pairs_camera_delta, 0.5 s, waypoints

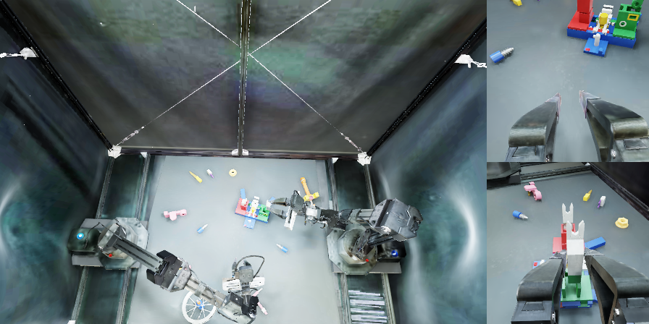R 105 176 1179, -93 -15 34, 30 -86 42, 16. L -15 379 1138, -14 -61 78, 99 -7 13, 20. Camera 1269, 3 -43 -90

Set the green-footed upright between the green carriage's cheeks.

R: position x=-2 y=+3 z=-2 rotation rx=+0.3 ry=-0.2 rz=-0.5 grip=-16 | L: position x=+0 y=+0 z=+0 rotation rx=+0.1 ry=+0.0 rz=+0.0 grip=+1
